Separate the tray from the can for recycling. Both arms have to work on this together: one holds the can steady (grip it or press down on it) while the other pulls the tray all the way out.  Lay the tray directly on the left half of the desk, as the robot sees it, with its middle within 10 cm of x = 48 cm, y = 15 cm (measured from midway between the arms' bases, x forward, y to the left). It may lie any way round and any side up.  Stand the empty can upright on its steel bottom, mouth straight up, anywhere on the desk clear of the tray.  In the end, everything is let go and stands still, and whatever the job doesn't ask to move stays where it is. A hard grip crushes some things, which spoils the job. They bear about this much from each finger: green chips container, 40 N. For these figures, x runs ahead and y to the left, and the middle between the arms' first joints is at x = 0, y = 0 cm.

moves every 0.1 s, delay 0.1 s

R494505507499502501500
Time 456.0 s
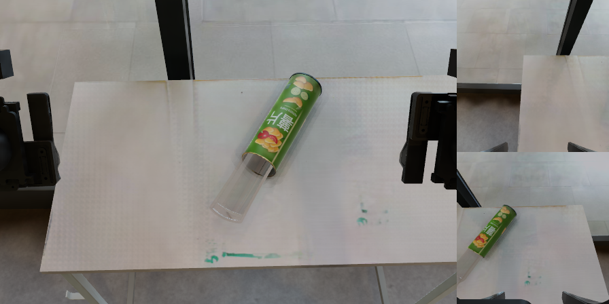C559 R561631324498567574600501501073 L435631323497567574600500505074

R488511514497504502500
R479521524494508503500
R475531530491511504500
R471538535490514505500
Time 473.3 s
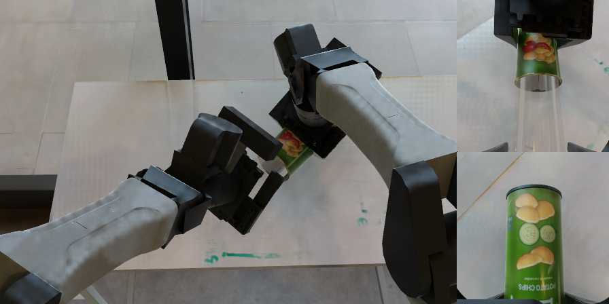C559 R530679361522590538573511432065 L503676332547572550573500432070

L501500501500500500490
L501500501500500500495
L500499501500500500490
L500499501500500500495
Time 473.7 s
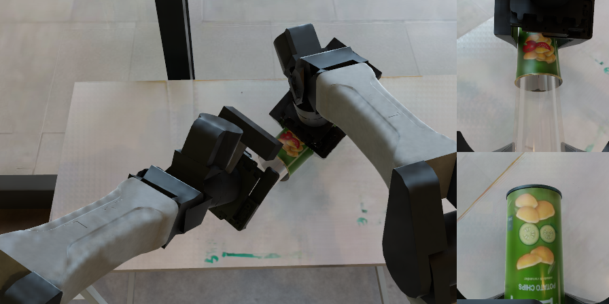C559 R530679361522590538572511432065 L503676332547573550573500432057

L501499501500500499490
L501499501500500499490
L500499500500500500495
L500499501500500500490
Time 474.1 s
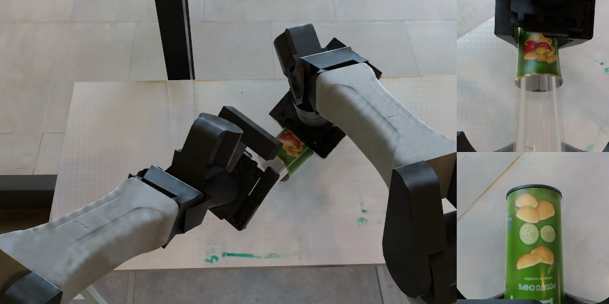C559 R530679361522590538572511432065 L503676332547573550574499432054

L500499501500500500495
L500499501500500500495
L496499496500500500495
L492498491500501500505
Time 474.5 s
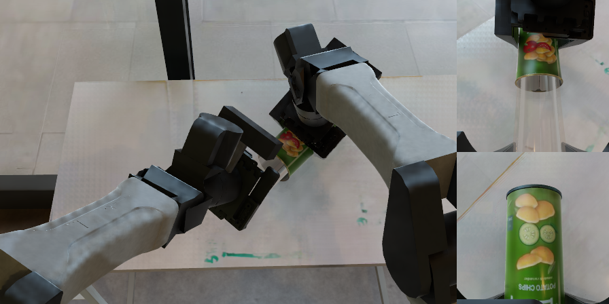C559 R530679361522590538572511432065 L503676332547573550574499432054

L485498482
L477498474
L468497465
L466495462
L466493463
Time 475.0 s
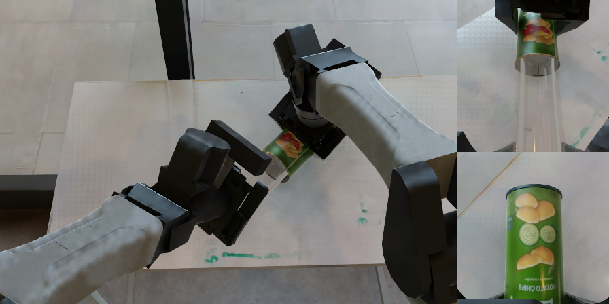C559 R530680361522590538573511432065 L497677325546574550574499433054

L466492464
L470493469502502498500
L474495472
L483498480
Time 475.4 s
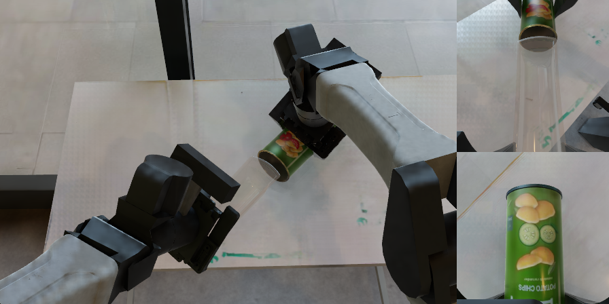C559 R530679361522590538573511432065 L487674315546572551575499433054

L489500487
L493501491
L493501492
L493502492
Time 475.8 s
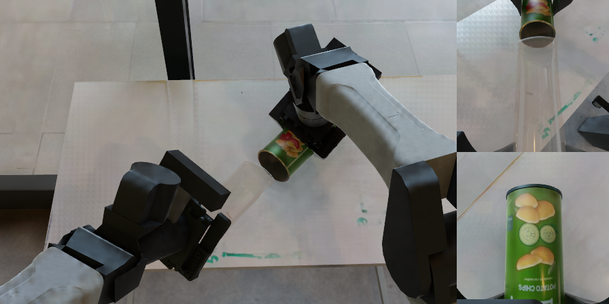C559 R530679361522590538573511432065 L486674313547572551574499433054

L493502492
L493502492
L492501492
L492501492
L494500494
L496500495
L496500495
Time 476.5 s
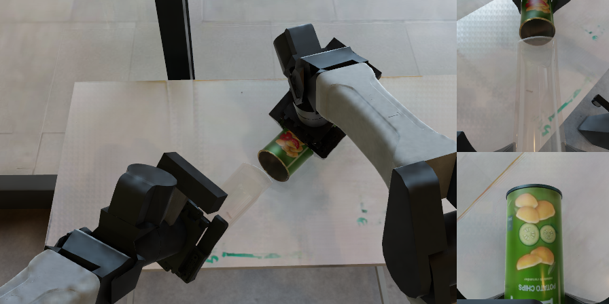C559 R530679361522590538573511432065 L485674313547572551574499432054

L497500496
L497501496
L497501496
L497501497
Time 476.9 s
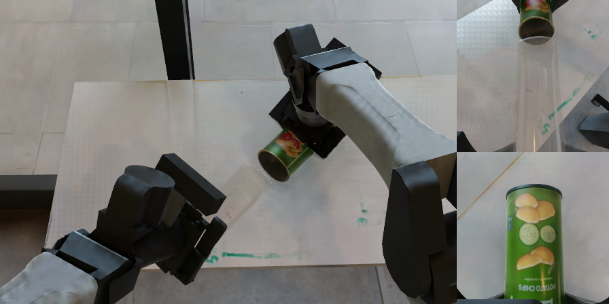C559 R530679361522590538573511432065 L485674312547572550573499432054

L498500497
L498500498
L498500498
L498500498
L498500498
L498500498
L498500498
L498500498
hold
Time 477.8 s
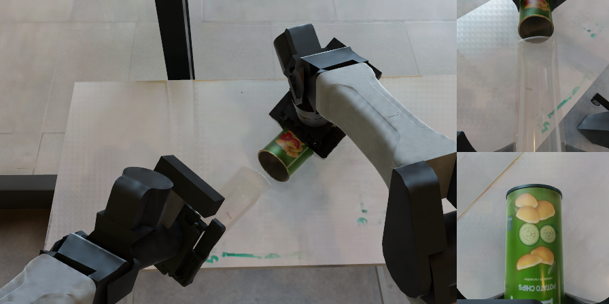C559 R530679361522590538573511432065 L484674312548572550573499432054

hold
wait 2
R501496497498501504490 L495501506
R501491495497503507490 L490501511
R502483491493505513490 L481503522499500501500
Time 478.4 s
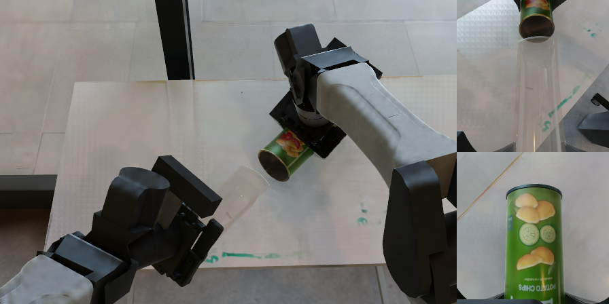C559 R531680361522590537572511432065 L483674312548572550573499432054

R501474488492507519490 L477505530
R498468489491509525490 L473505540499502502500
R496466486490511528490 L472503546500503501500
R492463487490511531490 L471502549501504501500
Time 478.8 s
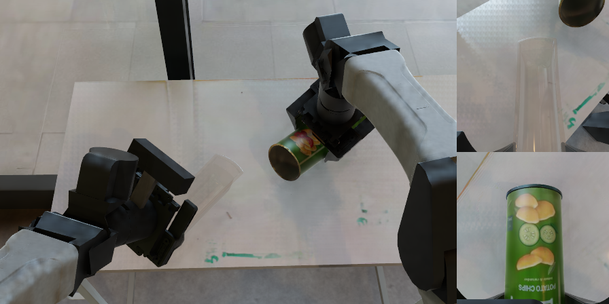C559 R535676357511596525563512424065 L473677320545574550576498435054

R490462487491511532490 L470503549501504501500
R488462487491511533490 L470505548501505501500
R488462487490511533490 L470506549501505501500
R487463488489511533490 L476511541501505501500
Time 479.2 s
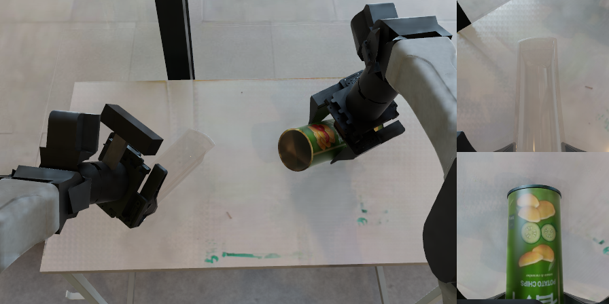C559 R537668352483598511545518413053 L460678336544576548576498435054

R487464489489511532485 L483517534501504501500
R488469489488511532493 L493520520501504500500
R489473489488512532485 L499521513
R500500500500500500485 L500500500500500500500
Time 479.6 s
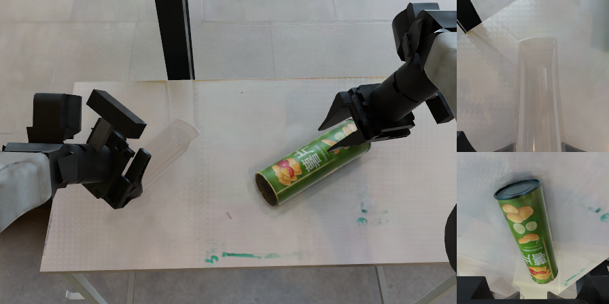C559 R536659351457590506527520406039 L455683343545576548574499433054

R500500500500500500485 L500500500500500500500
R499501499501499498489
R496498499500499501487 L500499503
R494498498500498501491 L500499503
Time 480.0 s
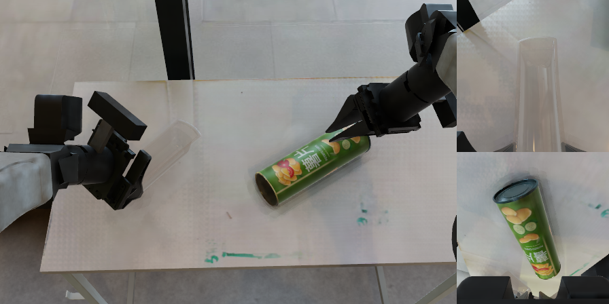C559 R538660351458590507526520405000 L455684342545576547574498432054

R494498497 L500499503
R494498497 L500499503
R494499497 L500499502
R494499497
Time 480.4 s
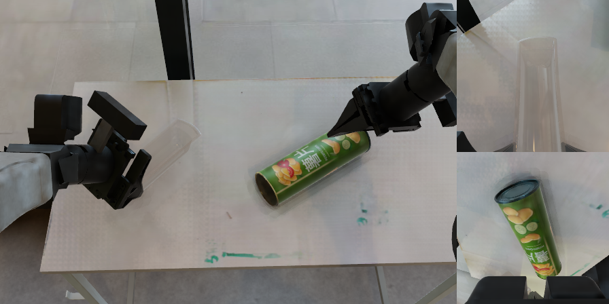C559 R538660351458590507526520406000 L455683343545576547574498432054

R494499497
R494499497
R493500497501498497540 L500503502
R494502497502498492540 L500507502
R493504497505497485540 L500509501
R493504496508496479540 L500513498
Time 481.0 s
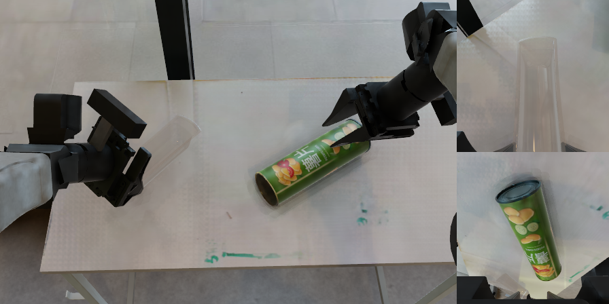C559 R537661352461592508528520406042 L456683344545574549574500432054

R494504494509497474526 L500515496
R497505493509498470509 L500516496
R501508494509499468500 L500515496497499500500
R503511494509499467500 L500515495497499500500
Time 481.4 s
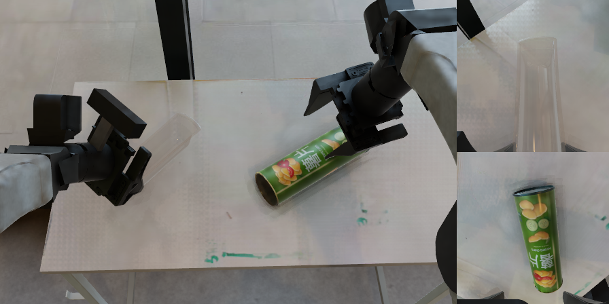C559 R533661352483597517540522411075 L456683345545573551574501432054

R505511495510499467500 L500516494496499500520
R506510495510500467500 L500514494495499500520
R508507496510500469500 L500513496496499500515
R508505496510500472500 L500512496496499500500
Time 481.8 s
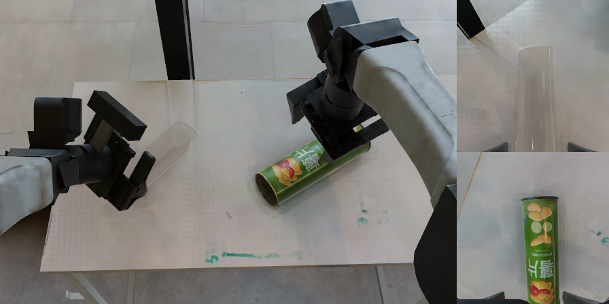C559 R530665351515595528552516416074 L456683345545573551574502432074

R510502497508501478500 L498504494496499500500
R510500496506502482500 L496496492496499500500
R510498497504502489500 L493482489496500500500
R508499496503502493500 L491466491
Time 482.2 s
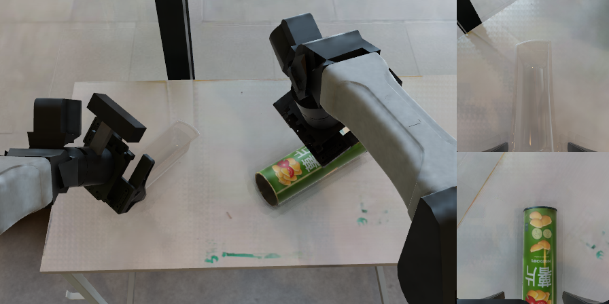C559 R531665352532589534556512418074 L454685340545577546574497433074

R505500495501502496500 L490447497504500500500
R503500494 L490437502507501500500
R502500494 L492441504507501500500
R501500494 L493450504506501500500
